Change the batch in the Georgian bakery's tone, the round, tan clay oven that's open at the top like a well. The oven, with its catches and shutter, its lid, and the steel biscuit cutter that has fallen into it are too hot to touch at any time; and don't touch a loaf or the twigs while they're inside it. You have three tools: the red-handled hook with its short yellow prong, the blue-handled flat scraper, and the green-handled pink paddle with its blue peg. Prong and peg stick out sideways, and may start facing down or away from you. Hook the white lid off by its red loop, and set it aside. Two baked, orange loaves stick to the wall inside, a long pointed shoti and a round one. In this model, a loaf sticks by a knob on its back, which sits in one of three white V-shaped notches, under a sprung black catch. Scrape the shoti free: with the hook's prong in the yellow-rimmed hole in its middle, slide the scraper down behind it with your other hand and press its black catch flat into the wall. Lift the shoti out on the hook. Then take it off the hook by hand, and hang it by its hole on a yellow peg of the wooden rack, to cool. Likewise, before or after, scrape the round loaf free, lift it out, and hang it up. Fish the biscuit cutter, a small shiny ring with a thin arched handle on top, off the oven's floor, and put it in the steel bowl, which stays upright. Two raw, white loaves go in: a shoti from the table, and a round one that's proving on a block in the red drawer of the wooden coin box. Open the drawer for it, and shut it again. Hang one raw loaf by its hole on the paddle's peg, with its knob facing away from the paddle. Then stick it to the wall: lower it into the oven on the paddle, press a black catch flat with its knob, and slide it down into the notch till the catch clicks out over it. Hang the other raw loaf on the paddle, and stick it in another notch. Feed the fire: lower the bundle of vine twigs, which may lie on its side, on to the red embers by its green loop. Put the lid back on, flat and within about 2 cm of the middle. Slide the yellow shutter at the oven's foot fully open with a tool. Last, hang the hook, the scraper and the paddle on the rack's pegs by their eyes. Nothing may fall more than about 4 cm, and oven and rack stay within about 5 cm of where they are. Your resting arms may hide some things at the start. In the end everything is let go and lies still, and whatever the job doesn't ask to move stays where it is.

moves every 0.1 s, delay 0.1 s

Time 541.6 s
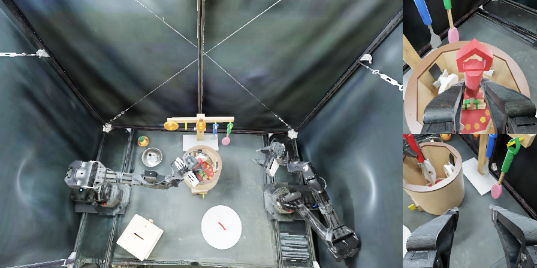C565 R567736334427552545552499585038 L507755331566551555563502422017

R496503499497499501500 L498502502
R495503499497499502500 L499500502
R495503499497499502500 L499499503
R496503499497499502500 L499498503
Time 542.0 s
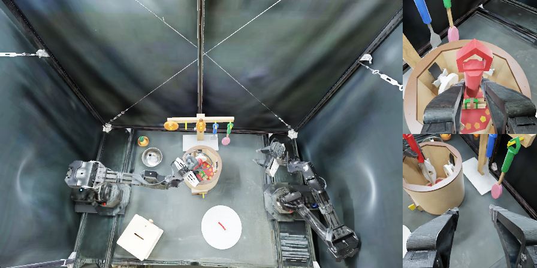C565 R567736333427552545552499585038 L507756331566551555563502422017

R496504499496499501500 L500498503
R496504499496499501500 L500498502
R496503500497500501500 L499499502
R496503500497500501500 L499498502
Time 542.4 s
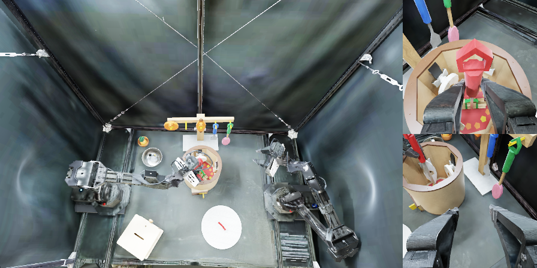C565 R567737333427552545552499586038 L508756331566551555563502422017

R496503500497499502500 L499498502
R495502499497499502500 L499498502
R496503499497499502500 L499498502
R496503500497499501500 L499499502
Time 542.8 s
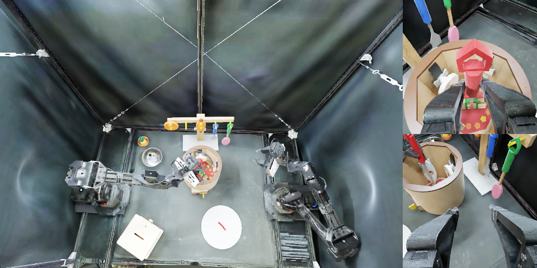C565 R567736333427552545552499586038 L507756331566551555563502422017

R496503500497500502500 L499498502
R496503500496500501500 L500498502
R496503500497500501500 L500498501
R496503499497499502500 L500498501
R495502499497499502500
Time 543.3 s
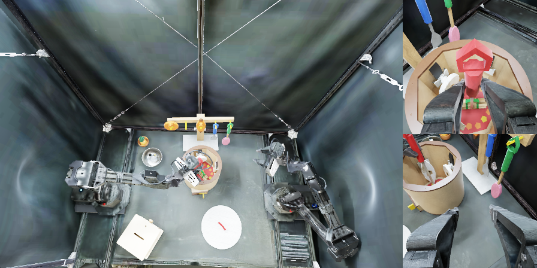C565 R567736334427552545552499585038 L507756331566551555563502423017

R495503499497499502500
R496503499497499501500 L500498501
R496503500497499501500
R496503499497499502500
R496503499497499502500
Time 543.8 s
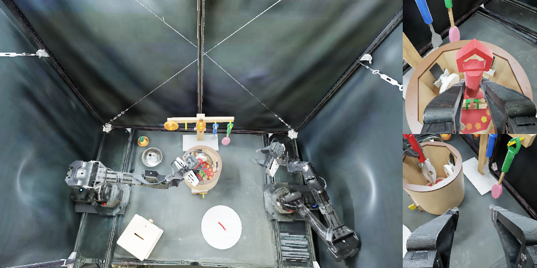C565 R567736333427552545552499586038 L507756331566551555563502423017

R496503500496500502500
R496504500496500501500
R496504500497499501500
R496503500497499501500
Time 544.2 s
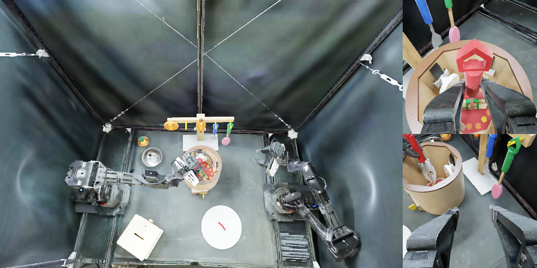C565 R567736333427552545552499585038 L507756331566551555563502423017

R496503500497499502500
R495503499496499502500
R496503500496500501500
R496504500497500501500
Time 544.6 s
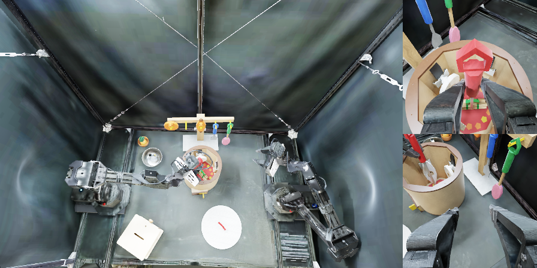C565 R567736333427552545552499585038 L507756331566551555563502423017

R496503500497499502500
R495503499497499502500
R495503499496499502500
R496503500497499501500
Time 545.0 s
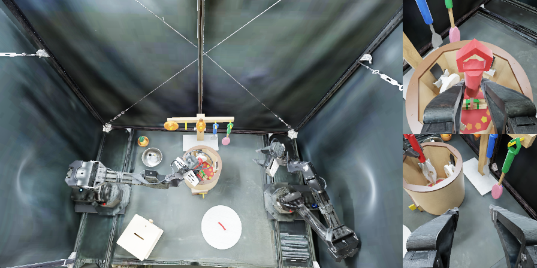C565 R567736333427552545552499586038 L507756331566551555564502423017

R496504499496499501500
R496503499497499501500 L494499497
R496503500497500502500 L490498494
R496503500497500502500 L488500492
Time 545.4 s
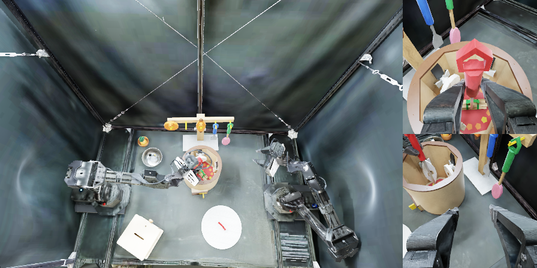C565 R567736333427552545552499586038 L506754332566550556564502423017

R496503500497500502500 L490504491
R496503499496499502500 L492507489
R496504499496499501500 L492507489
R496504499496499501500 L492508489
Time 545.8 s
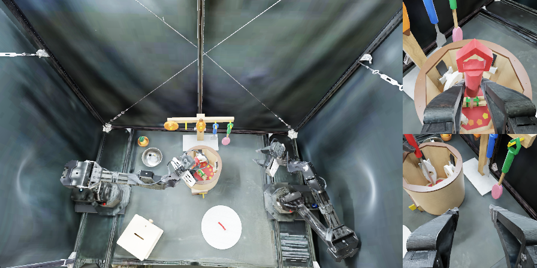C565 R567736333427552545552499586038 L503754330566550556564502423017

R496503500497500501500 L495506491
R495503500497499501500 L497506493
R495503500497499502500 L500508495
R495503499497499502500 L502509497
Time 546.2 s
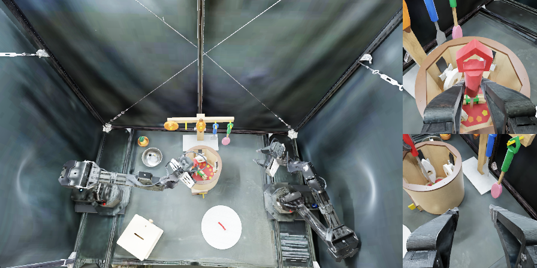C565 R568736333427552545552499585038 L502753329566550556564502423017

R495503499497499502500 L503509497
R496503499497499502500 L502510497
R496503499497499501500 L501510497
R496504499497499501500 L501509497
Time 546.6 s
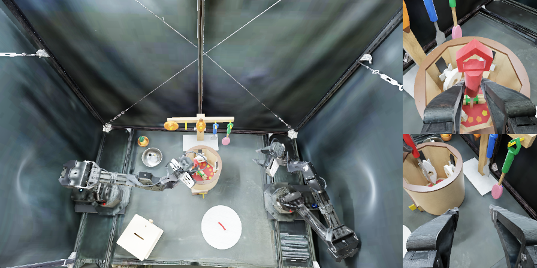C565 R567736333427551545552499586038 L502754329566550556564502423017

R496503500497499501500 L500508497
R496503499496499502500 L500508497
R496503500496500502500 L500508497
R496503500497500502500 L501508497
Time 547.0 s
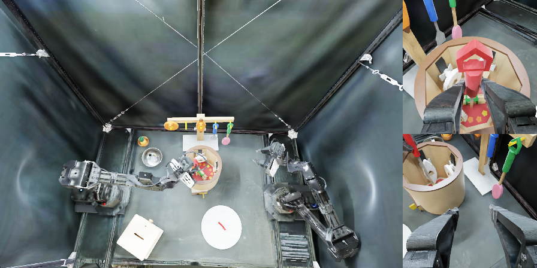C565 R567736333427552544551499586038 L502754329566550556564502423017

R496503500497500501500 L501509497
R495503499497499501500 L500508497
R495503499497499502500 L500507497
R495503499497499502500 L501506497
